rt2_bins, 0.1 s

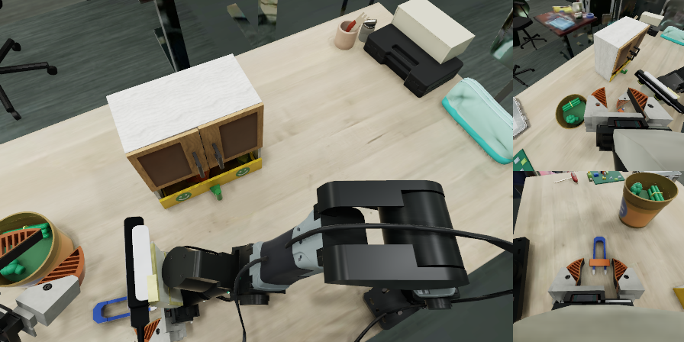R 211 222 15, 20 81 -54, 97 -24 0, 76. L 290 261 215, 56 -65 -51, -76 -65 -1, 61. Camera 66 58 659, 41 -21 -89, -46 -89 0

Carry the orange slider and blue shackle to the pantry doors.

0 128 128 128 128 128 128 73 128 128 128 128 128 128 111
